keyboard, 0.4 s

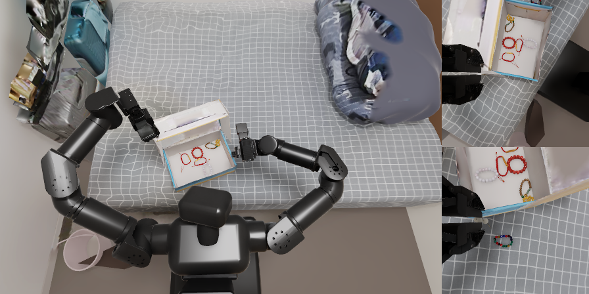R 94 1148 401, -9 96 25, 98 5 17, 9. L -307 936 410, 4 99 -10, -86 -2 -51, 4. Camera 1360, 0 93 36, 100 0 0

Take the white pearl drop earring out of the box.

R> d30 f32 s9 q4 l1 x9 L> x4
